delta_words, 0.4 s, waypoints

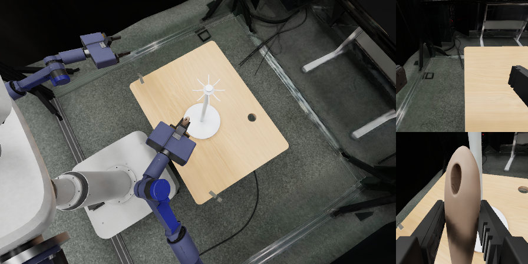R -50 685 186, 37 46 81, 83 22 -51, 22. L -341 746 568, 79 34 51, 54 3 -84, 82. Camera 1027, 0 98 22, 100 0 0

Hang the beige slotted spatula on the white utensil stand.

R up 59 away 18 tipaway 10 ccw 10 tipright 11 close 22 L tipaway 0
